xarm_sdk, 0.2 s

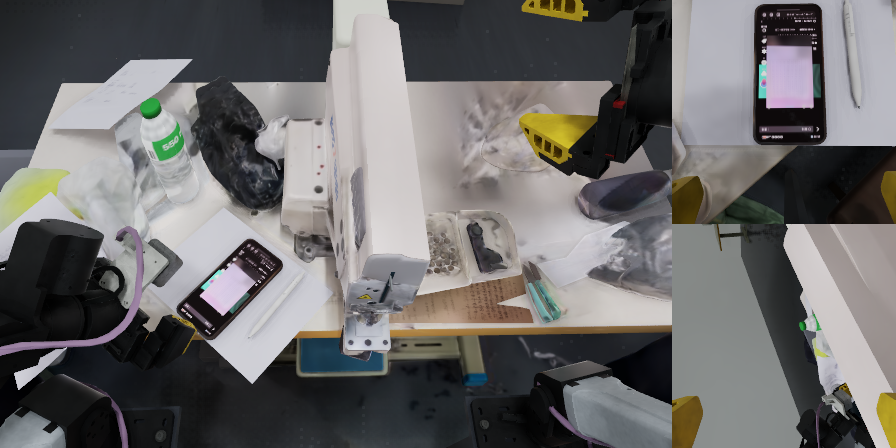R 214 -182 449, 66 64 -40, -34 -22 -91, 94. L 142 215 124, 42 -36 -83, -64 -77 2, 94. Camera -90 0 706, 52 -3 -85, -4 -100 2
right.set_servo_cartesian([213.6, -181.6, 449.2, -113.7, 4.0, -47.5])
right.set_gripper_position(846)
left.set_servo_cartesian([142.5, 215.3, 124.5, 179.0, -33.4, -39.0])
left.set_gripper_position(845)

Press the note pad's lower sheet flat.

right.set_servo_cartesian([213.6, -181.8, 449.0, -113.7, 4.0, -47.5])
right.set_gripper_position(850)
left.set_servo_cartesian([141.5, 215.0, 131.7, 179.8, -34.0, -40.6])
left.set_gripper_position(850)
